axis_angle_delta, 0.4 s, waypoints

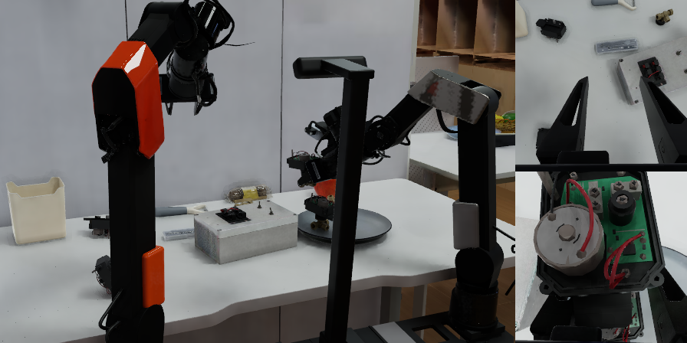R 365 -145 121, 79 26 -56, 31 -95 1, 47. L 255 176 322, 75 -12 -65, -17 -99 -1, 43. Camera -902 494 528, 89 -36 -26, -38 -93 0

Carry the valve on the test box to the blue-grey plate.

right position: 2.3 -5.8 -1.6; rotation: 0.15 -0.16 0.98 7.4; gripper: 3.3
left position: 0.0 0.0 0.0; gripper: 4.4
